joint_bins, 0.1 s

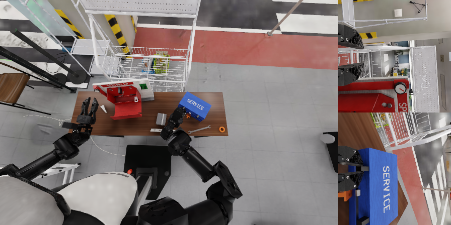R joints -3 -56 42 -120 -76 -3 -74, 459 -350 128, 70 -43 -56, -53 -85 0, 10. L joints 6 57 -43 -107 33 -26 40, 491 258 205, 100 -7 3, -6 -100 -6, 29. Camera 240 -253 854, 26 0 -97, 2 -100 0

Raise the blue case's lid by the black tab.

119 123 121 127 108 139 126 12 128 128 128 128 128 128 128 75
